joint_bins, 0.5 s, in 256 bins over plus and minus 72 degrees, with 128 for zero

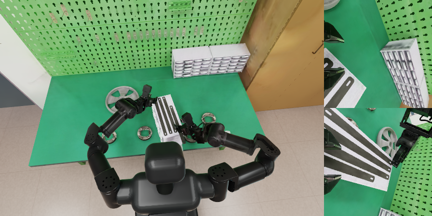R joints -58 -72 75 -137 -90 26 -34, 431 -119 260, 68 45 -58, 56 -83 1, 47. L joints -67 31 -69 -81 78 40 18, 660 40 250, 70 -43 -58, -53 -85 -1, 45. Camera -119 5 1371, 52 -2 -85, -6 -100 -2

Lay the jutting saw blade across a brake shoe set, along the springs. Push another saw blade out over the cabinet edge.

141 121 134 109 136 111 99 109 122 126 124 135 125 132 108 108
